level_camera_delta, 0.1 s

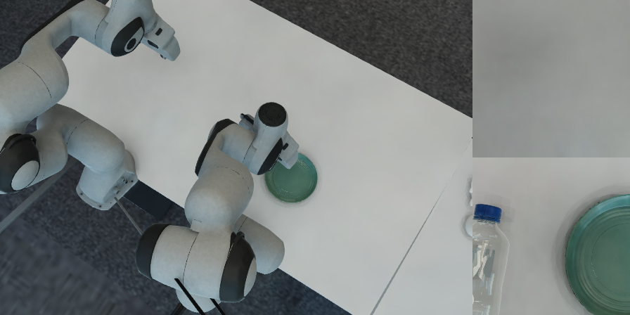R 81 1244 372, 1 100 0, 75 -1 -67, 76. L -258 1109 642, -1 100 4, 84 3 -54, 78. Camera 1414, -1 96 27, 100 1 0

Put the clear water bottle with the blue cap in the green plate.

R451507528500510500502
